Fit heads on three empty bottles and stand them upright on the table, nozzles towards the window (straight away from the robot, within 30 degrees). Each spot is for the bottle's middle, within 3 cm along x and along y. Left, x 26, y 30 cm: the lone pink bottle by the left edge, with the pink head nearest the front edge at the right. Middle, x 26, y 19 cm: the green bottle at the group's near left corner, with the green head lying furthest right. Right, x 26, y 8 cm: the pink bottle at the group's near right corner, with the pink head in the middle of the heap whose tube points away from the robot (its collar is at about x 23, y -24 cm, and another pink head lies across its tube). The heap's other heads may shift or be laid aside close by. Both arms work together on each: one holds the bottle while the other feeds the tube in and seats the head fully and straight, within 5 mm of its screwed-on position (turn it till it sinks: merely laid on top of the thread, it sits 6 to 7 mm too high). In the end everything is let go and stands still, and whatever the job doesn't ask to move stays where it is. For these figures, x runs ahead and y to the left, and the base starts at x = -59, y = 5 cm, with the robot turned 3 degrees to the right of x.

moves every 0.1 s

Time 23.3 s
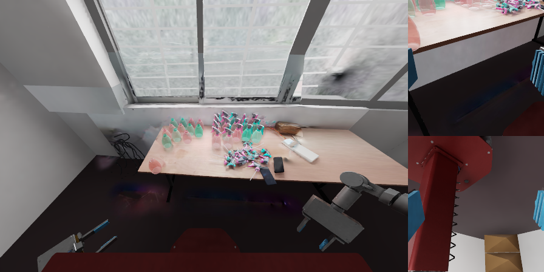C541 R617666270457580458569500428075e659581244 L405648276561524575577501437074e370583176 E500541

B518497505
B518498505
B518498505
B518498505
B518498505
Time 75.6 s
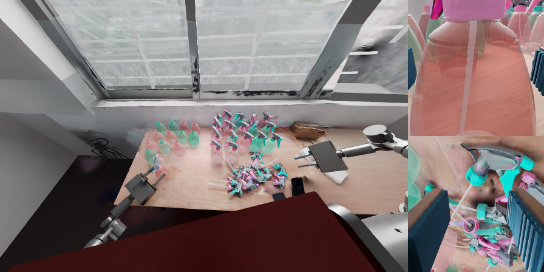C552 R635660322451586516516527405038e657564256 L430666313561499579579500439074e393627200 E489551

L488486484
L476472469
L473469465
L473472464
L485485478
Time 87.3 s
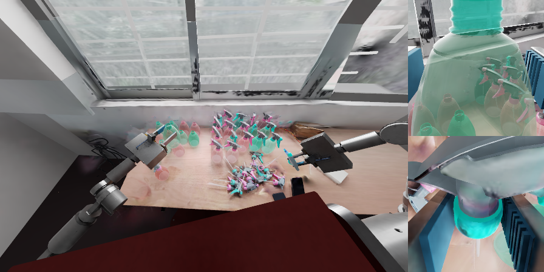C552 R605634310459590513457468585030e659552242 L457600334558500581581500442063e380624221 E489551

R500500500479546507500
R500500500479545507500
R500500500478546507500 Le494497502
R500501500478546507500 Le493497502
R499501499489525504500
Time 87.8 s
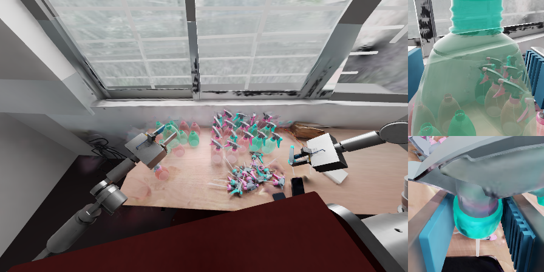C552 R605634311459590513540505591030e659552242 L457600334558501581581500442063e379623222 E489551

R499500499499503500500
hold
hold
hold
hold
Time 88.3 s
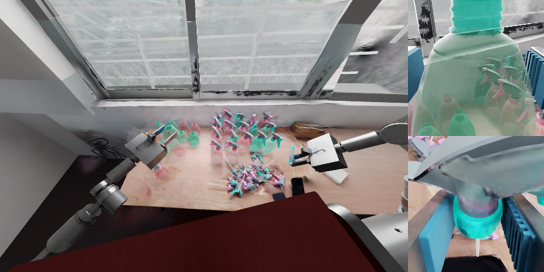C552 R606634311459590513542505591030e659551242 L457600334558500581581500442063e379623222 E489551

hold
hold
L503504499e501501499
L512515497500503501500e504502498
L523530495499506502500e508504497
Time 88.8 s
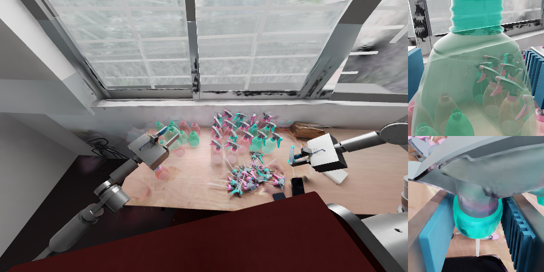C552 R606634311459590513542505591030e659551242 L461604334561501579579502439063e380623222 E489551

L531541492498508501500e512506496
L536549487499509500500e515507494
L538554483499508498500e518508493
L538557480498506498500e519508493
L535554478499505497500e520507493
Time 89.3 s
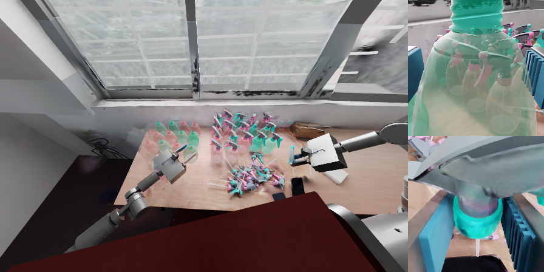C552 R606634311459590513542505591030e659551242 L480633326572502570570500428063e389627219 E489551

L530553477500503497500e520506494
L524549477e520506493
L518544479500498499500e519505493
L513538481501497499500e517504494
L508532484500497499500e515503495
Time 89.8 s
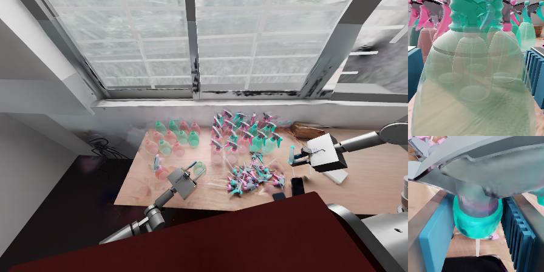C552 R605634311459590513542505591030e659551242 L491657314571500570570500429063e398630216 E489551

L505523488500497501500e511502496
L503513493e506501498
L501505497e502500500
hold
hold
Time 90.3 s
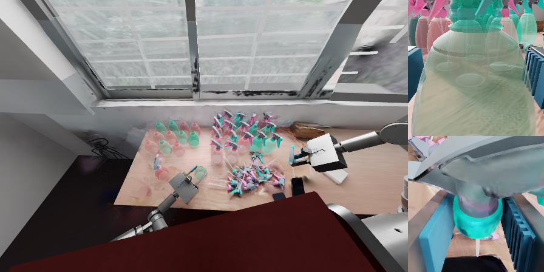C552 R605634311459590513542505591030e659551242 L492663312570501572572500430063e401630215 E489551

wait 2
L500502500
L500503500
L500504500
L500503500
L500504500e507501496
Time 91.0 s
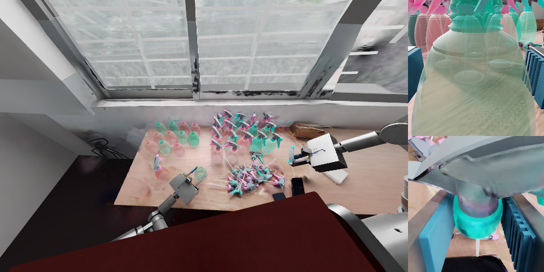C552 R605634311459590513542505591030e659551242 L492664311570500572572500430063e402630215 E489551

L500504500e508501495
L500502500
L500503500
L500503500
L500500500
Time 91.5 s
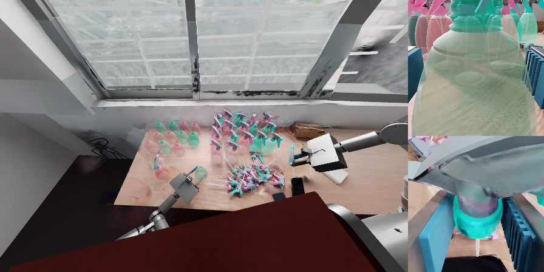C552 R605634311459590513542505591030e659552242 L492664312569499572572500431063e404630215 E489551

L500500500
hold
hold
R498500501e500502502
R493502502500498501500e500506505
R486505502500495501500e500511511
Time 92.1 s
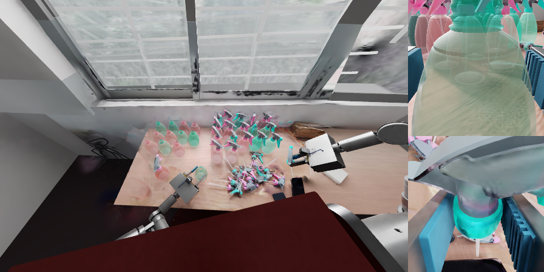C552 R603634311458590512539506592030e659554244 L492664312569500572572500431063e404630215 E489551

R479507503501493501500e500516515
R472508504501490502500e498522519
R465509505502489503500e497528523
R459509506503488504500e494533525
R454510502502488505500e490538526
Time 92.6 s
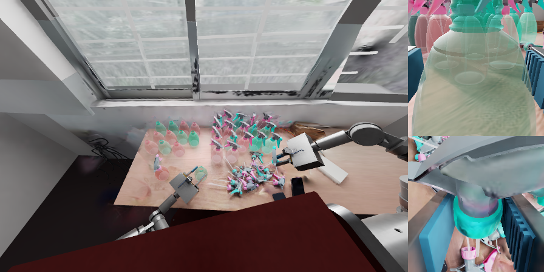C552 R585639313452588507520504598030e657568255 L492664312569500572572500431063e404630215 E489551

R449507504503488506500e486541526
R445506503504488507500e481544526
R442503502504489508500e476546523
R439500501504490510500e470547521
R437496500504492511500e465548516
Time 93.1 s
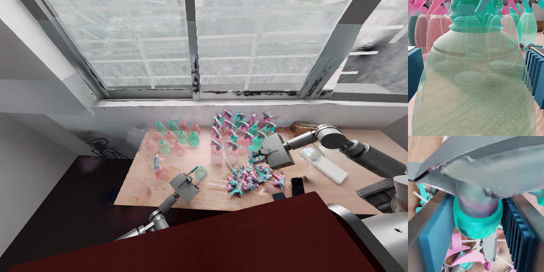C552 R555640315439579502500498600030e644592267 L492664312569500572572500431063e404630215 E489551

R437492498504494511500e460547513
R439489498504495511500e457544508
R442487497503497512500e454542504
R445484496502499512500e452538498
R448482497500501512500e450534496
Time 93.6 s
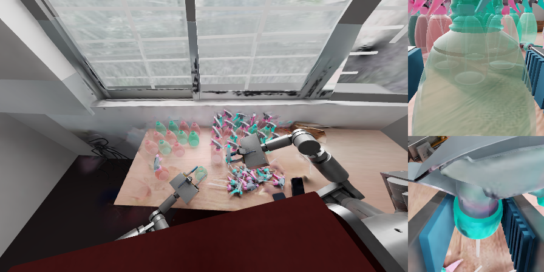C552 R524634314423564503496492600030e620614270 L492664312569500572572500431063e404630215 E489551

R454482496499502512500e451529492
R459482496499502511500e452524489
R464483496498503510500e454519489
R469484496497503509500e458514488
R474486496496503507500e463510489
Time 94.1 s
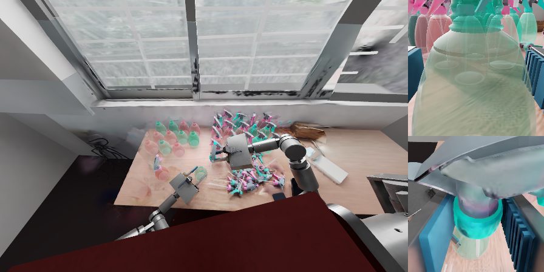C552 R504625312413549505503495600030e597625264 L492664312569500572572500431063e404630215 E489551

R478487496496503506500e468507489
R484490497497502505500e475505490
R488493498498502504500e482503492
R493497499e490502495
R498499499e497500498
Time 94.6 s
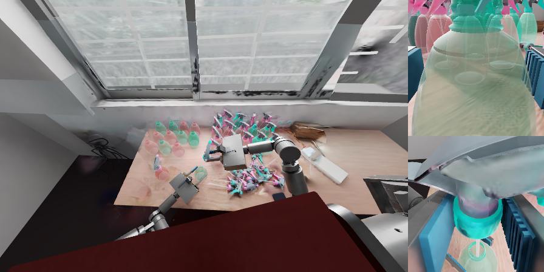C552 R498621311410543506507500600030e586627260 L492664312569500572572500431063e404630215 E489551

hold
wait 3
R497502500500500501500e499501497
R491505500500500503500e496502492
R490506500500500503500e495502491
R495503500e498501496
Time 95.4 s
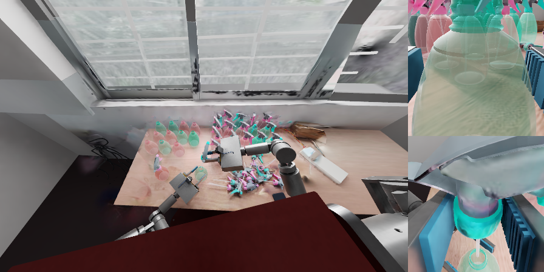C552 R495623311409541506507500600030e585628258 L492664312569500572572500431063e404630215 E489551

hold
hold
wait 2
R500502500
R500503500
R500503500
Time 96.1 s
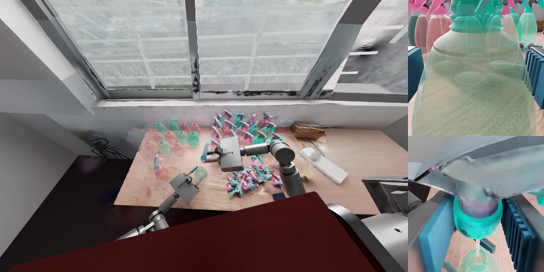C552 R495624311409541506507500600030e585628257 L492664312569500572572500431063e404630215 E489551

R500504500
R500503500
R500503500
R500503500
R500503500
